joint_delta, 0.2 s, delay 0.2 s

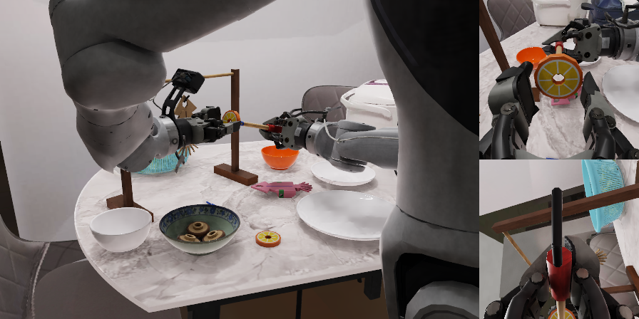R joints -95 -91 75 -97 11 -9 -10, 489 -128 166, 100 5 -1, -2 27 -96, 7. L joints 22 -58 7 -57 55 -43 55, 453 29 207, 4 -100 0, -100 -4 -2, 47. Camera -193 560 407, 71 -63 -32, -66 -75 0

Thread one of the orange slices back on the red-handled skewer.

R500500500500500500500493 L505456502523484515480489
